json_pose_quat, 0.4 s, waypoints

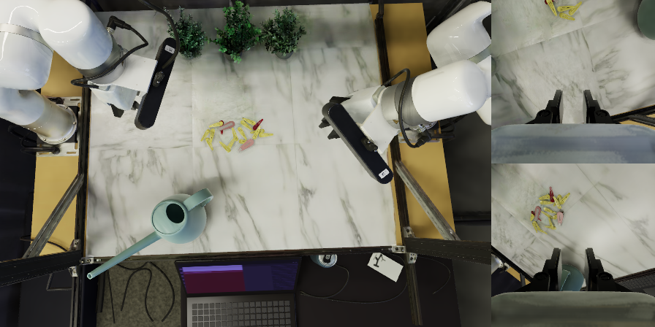R -111 -205 260, 7 45 -89, -69 -62 -36, 25. L -27 227 258, 0 0 -100, -96 30 0, 23. Camera -310 -8 967, 17 -1 -98, -4 -100 0
{"right": {"position": [-0.111, -0.205, 0.260], "rotation": [0.226, -0.899, 0.372, 0.057], "gripper": 0.025}, "left": {"position": [-0.027, 0.227, 0.258], "rotation": [0.001, -0.593, 0.805, -0.001], "gripper": 0.023}}

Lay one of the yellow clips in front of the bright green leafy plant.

{"right": {"position": [-0.037, -0.257, 0.190], "rotation": [0.100, -0.976, 0.189, 0.046], "gripper": 0.024}, "left": {"position": [-0.055, 0.166, 0.178], "rotation": [0.001, -0.446, 0.895, 0.000], "gripper": 0.022}}
